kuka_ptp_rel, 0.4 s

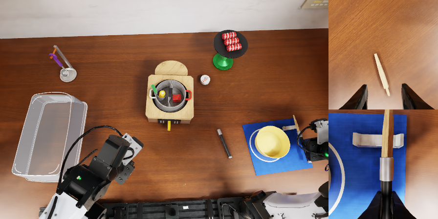R joints -63 98 53 -35 -26 -67, 209 -493 42, 47 7 -88, 12 -99 -1, 10. L joints -31 50 32 -49 -4 9, 171 153 97, 35 -16 -92, -64 -76 -11, 34. Camera 67 26 796, 36 -1 -93, -4 -100 0

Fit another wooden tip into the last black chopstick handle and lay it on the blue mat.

R: PTP_REL {A1 -0.21, A2 0.28, A3 0.15, A4 -0.12, A5 -0.20, A6 -0.13}
R: GRIP(0.0)
L: PTP_REL {A1 4.11, A2 7.11, A3 1.75, A4 -3.45, A5 2.36, A6 -6.50}
L: GRIP(33.8)
